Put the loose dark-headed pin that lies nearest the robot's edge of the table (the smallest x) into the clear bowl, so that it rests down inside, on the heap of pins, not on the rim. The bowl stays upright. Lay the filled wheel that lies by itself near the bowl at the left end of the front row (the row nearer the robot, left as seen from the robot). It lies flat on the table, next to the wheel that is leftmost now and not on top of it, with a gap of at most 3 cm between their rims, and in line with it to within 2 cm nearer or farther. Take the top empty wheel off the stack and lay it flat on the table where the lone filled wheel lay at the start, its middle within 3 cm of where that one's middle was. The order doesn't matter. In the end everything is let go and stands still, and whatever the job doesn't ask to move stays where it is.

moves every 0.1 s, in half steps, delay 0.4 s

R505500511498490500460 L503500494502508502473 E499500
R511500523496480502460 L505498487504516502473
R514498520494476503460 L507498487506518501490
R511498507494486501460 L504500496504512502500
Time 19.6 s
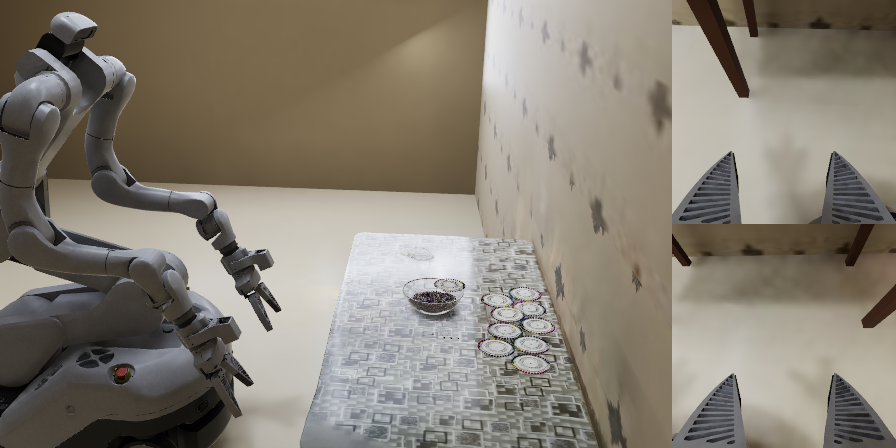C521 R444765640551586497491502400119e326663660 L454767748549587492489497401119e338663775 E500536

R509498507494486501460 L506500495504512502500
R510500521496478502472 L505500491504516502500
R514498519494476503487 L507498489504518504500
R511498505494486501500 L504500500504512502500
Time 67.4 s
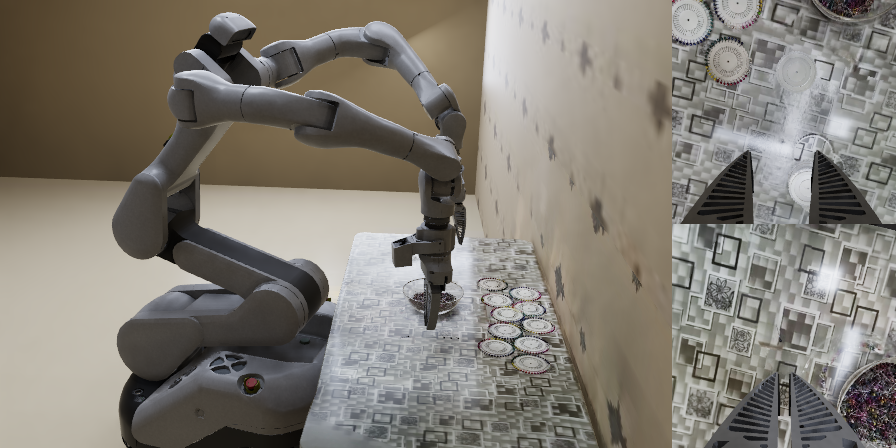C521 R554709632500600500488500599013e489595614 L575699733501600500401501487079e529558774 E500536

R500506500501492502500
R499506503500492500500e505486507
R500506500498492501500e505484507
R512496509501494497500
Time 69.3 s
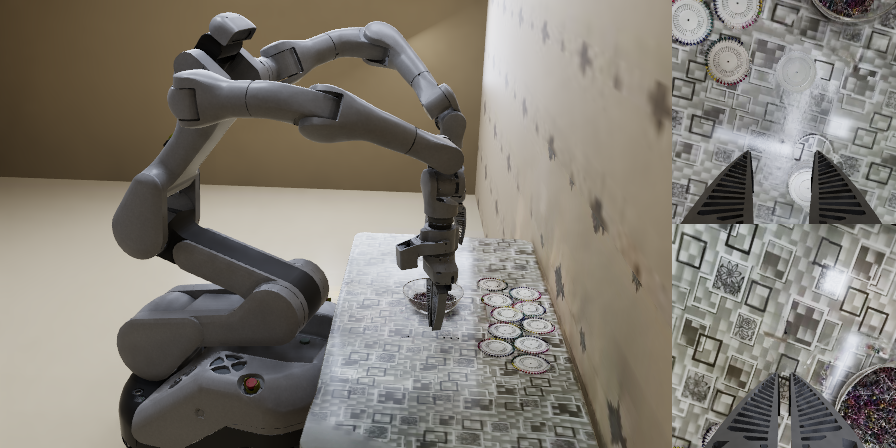C521 R556711632500600499478501597013e490592616 L575699733501600500401501487079e529558774 E500536

R462494501e479480465
R485496501e490492484
R496498501
hold
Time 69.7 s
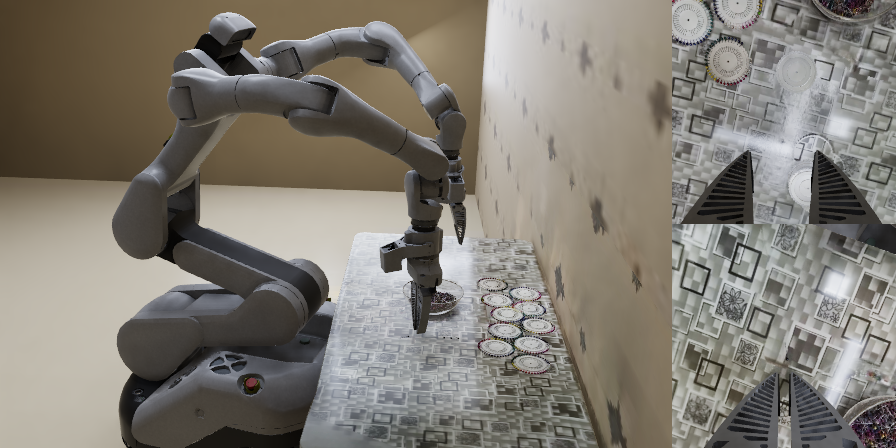C521 R546711629500600499477501597013e486586606 L575699733501600500401501487079e529558774 E500536

hold
hold
hold
hold
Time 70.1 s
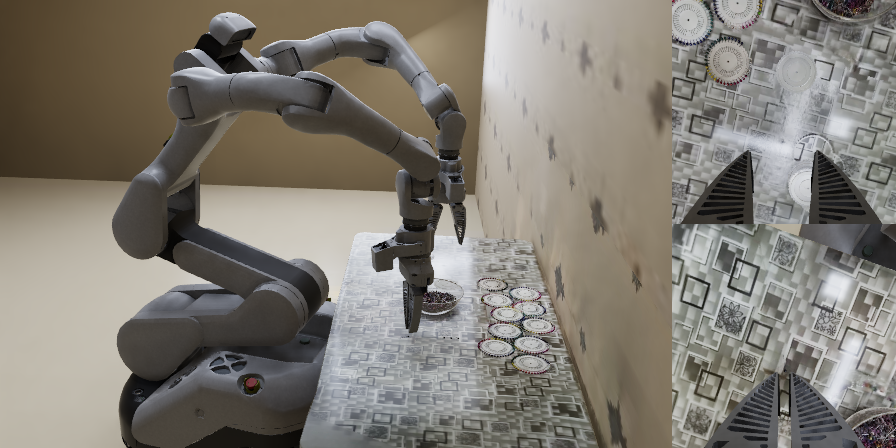C521 R543710629500600499477501597013e483584602 L575699733501600500401501487079e529558774 E500536

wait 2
R498504501503502501500
R498506501
R496510499
R493512498
R495510498
R495510498
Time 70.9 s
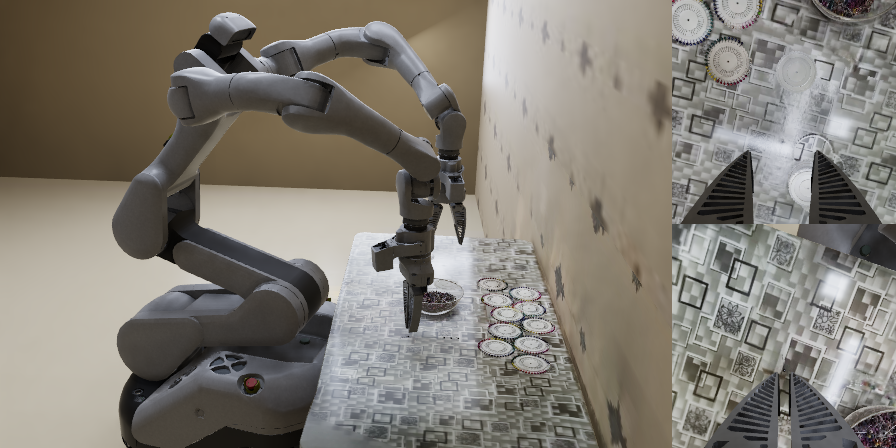C521 R543711629500600500478500598013e483584602 L575699733501600500401501487079e529558774 E500536

R495510498
R495510498
R495510498
R495510498
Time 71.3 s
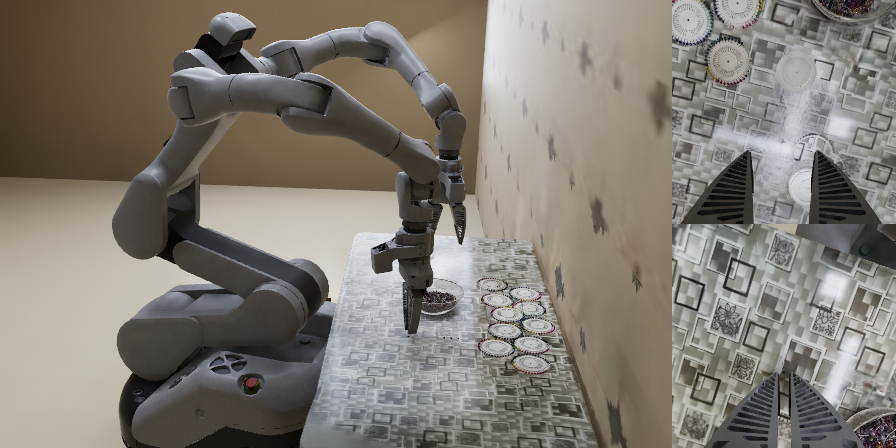C521 R542712630500600500478500598013e483585602 L575699733501600500401501487079e529558774 E500536

R496510495
R496510495
R497510497
R497510497
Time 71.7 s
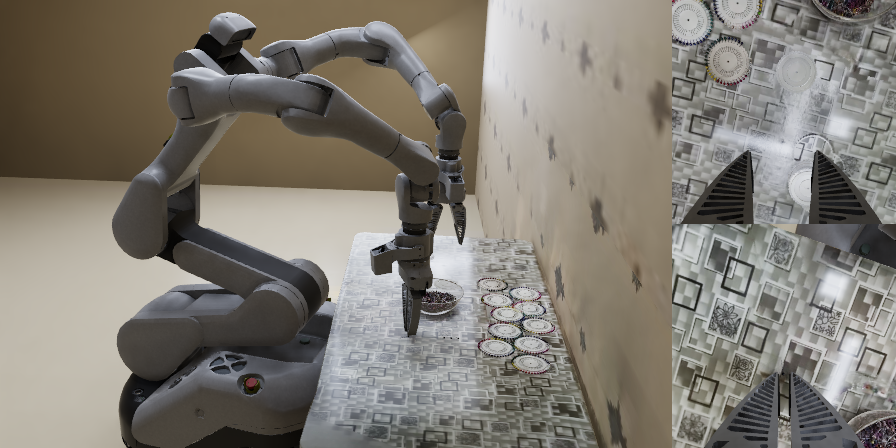C521 R542712630500600500478500598013e483585602 L575699733501600500401501487079e529558774 E500536

R499510496
R499512496
R497510497
R497508497
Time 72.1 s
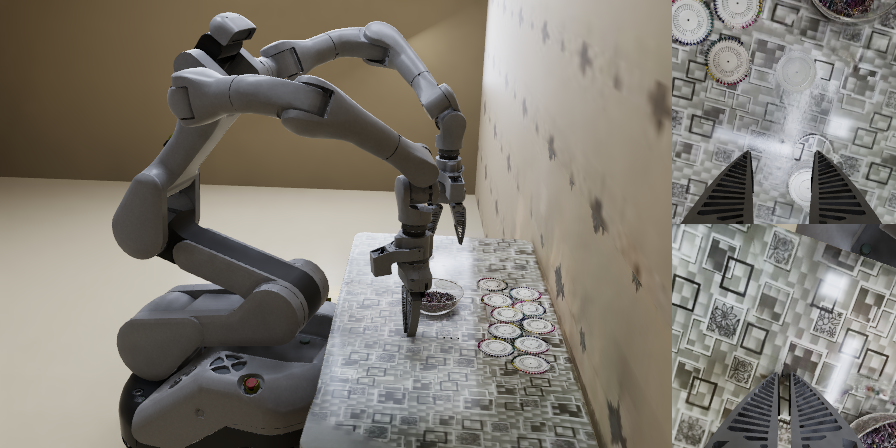C521 R542714630500600501478499598013e483586602 L575699733501600500401501487079e529558774 E500536

R497506499
R497504499
R497504497
R497504497
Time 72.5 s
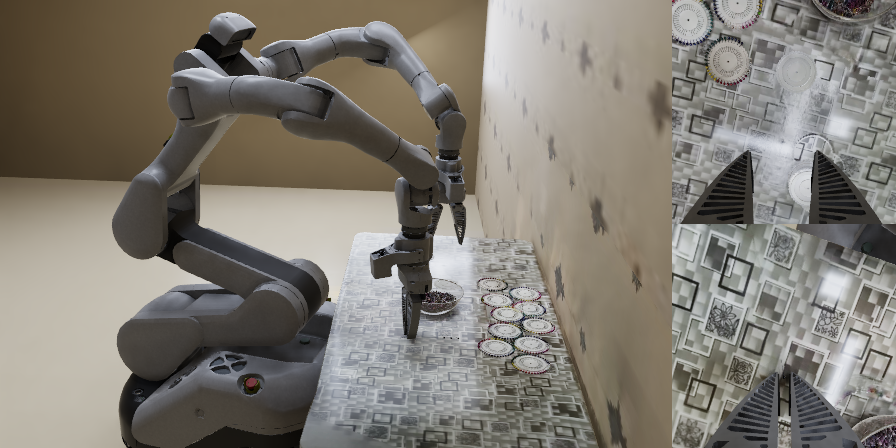C521 R542715629500600501479499598013e483587602 L575699733501600500401501487079e529558774 E500536

R497504499
R497504499
R497504499
R497504499
R497504499
R497504499
R497504499
R497504499
R497504499501500502495
R497504499501500502495
R496504501500500500495
R495502504500500500495
R500500500
R500500500
hold
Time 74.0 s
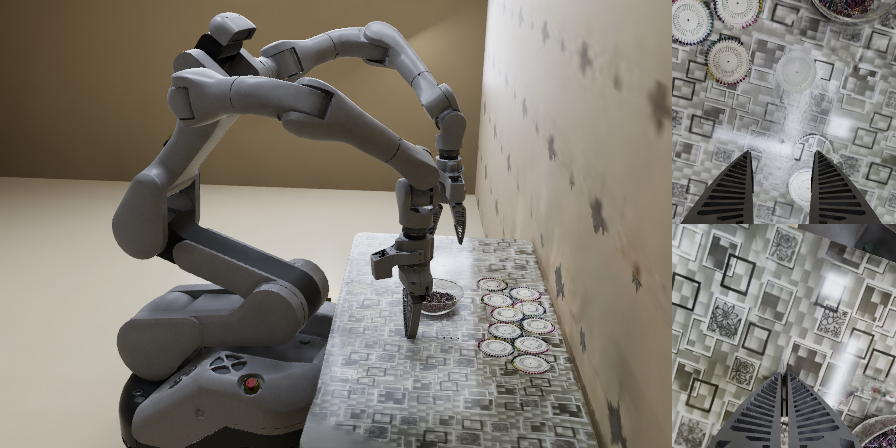C521 R542715629500600500479500598004e483587602 L575699733501600500401501487079e529558774 E500536

R496502499498498501508
R496502499
hold
hold
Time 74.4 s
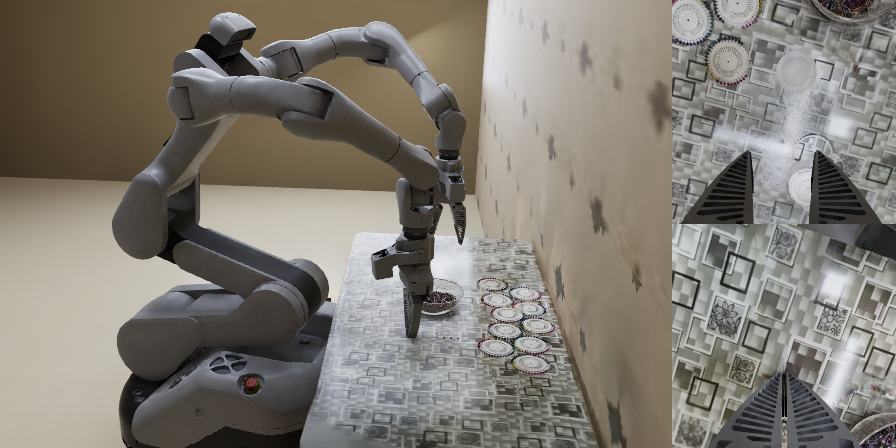C521 R543715629500600501479500598002e483587602 L575699733501600500401501487079e529558774 E500536

R500488500
R500476500
R500468500
R500466500
R501466502
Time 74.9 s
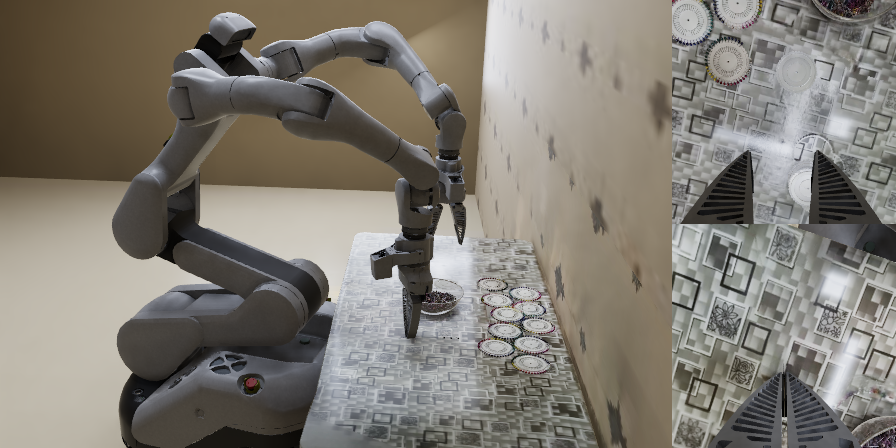C521 R542715629500600500478500598002e483586602 L575699733501600500401501487079e529558774 E500536

R501474502
R503472501
R501468504
R501466504
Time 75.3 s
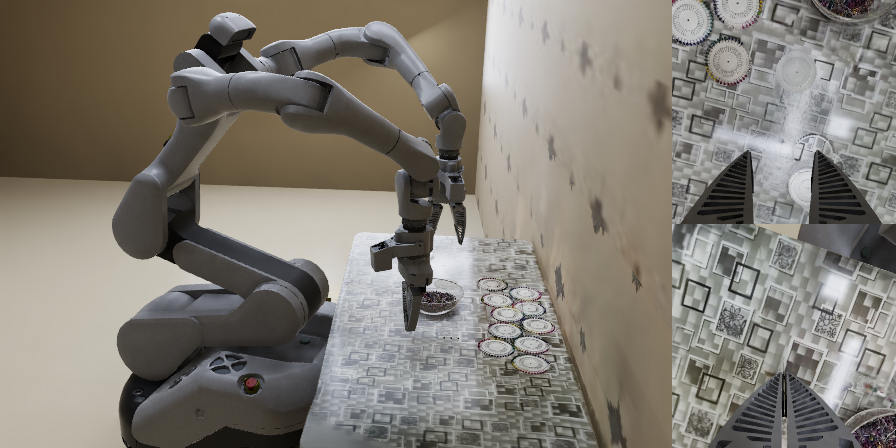C521 R542709629500600499478501598002e483583602 L575699733501600500401501487079e529558774 E500536

R501466502
R503466501
R503472503
R501484504
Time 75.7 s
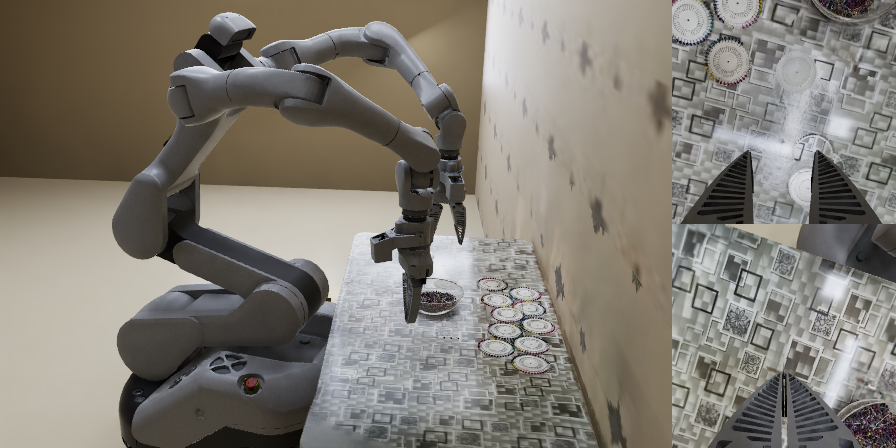C521 R542704629500600499478501598002e482580601 L575699733501600500401501487079e529558774 E500536

R501494504
R501496504
R501496504
R499496504
